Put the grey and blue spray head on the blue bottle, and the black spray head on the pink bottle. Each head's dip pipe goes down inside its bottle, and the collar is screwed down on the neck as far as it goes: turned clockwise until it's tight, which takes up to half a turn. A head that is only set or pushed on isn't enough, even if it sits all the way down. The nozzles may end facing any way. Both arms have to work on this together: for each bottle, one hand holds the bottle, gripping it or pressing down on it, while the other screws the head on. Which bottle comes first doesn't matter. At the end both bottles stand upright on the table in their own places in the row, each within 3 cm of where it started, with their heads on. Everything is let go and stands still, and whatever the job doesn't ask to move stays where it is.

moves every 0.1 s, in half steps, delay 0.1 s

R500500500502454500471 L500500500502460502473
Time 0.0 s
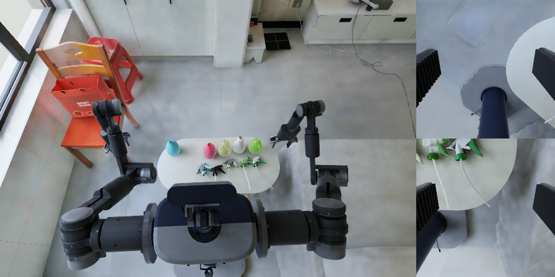C563 R592800386497600497600503504075e623765332 L384786375498600493571507570074e409762334

R494494506504404504471 L500496506504420506472
R500494506506396502480 L506496506504412506481
R504494508506398502500 L508496506504412506500
R502492508504398502500 L508496506504414506500
R502492508506398502500 L508494506504414506500e528482505
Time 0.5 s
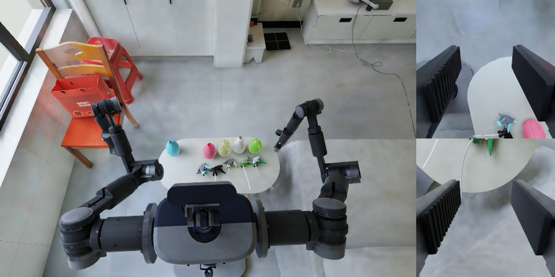C563 R592801385497600496552505585044e633759332 L383787374497600493492507599045e417759335

R500492508506398502500e548452506 L508494506502454502500e504494504
R500492506506398502500e544452508 L502496506
R502492508504444500500 L500496508
R502494508502492500500 L500496506
R494492508 L500496506
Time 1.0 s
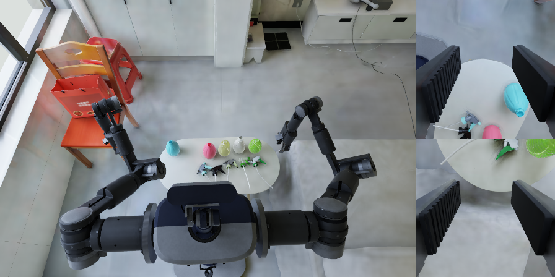C563 R593801385498600497490503599044e641751333 L384787375498600492472507596045e420757335

R494494506 L500498504
R494494506
R494494506
R496496504
R498496504
R498498502
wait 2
L504502510502504502500e500502500
L512510537504516504500e500506496
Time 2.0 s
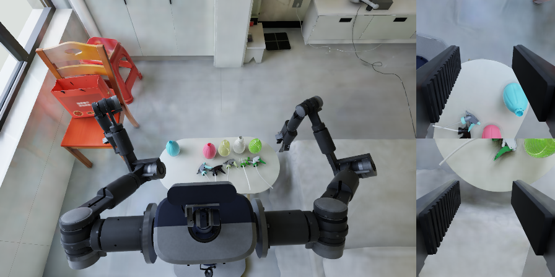C563 R593800386497600497490503599044e641751333 L384786376497600494473505596045e420758335

L531524569506530508500e500508494
L558540595508544510500e502516490
L595558606510554510500e505520486
L636580602508560506500e505522482
L675606580504564500500e507524480
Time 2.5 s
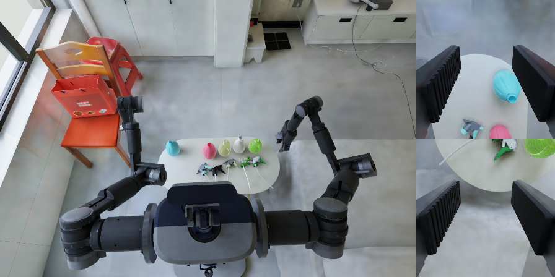C563 R593800386497600497490503599044e641751333 L405799403490599506516495599045e420761332

L702628543498562496500e509524478
L716646495492560494500e511524478
L712656449488554489500e513524477
L694660410485546487500e513524475
L665652385480536489500e513520477
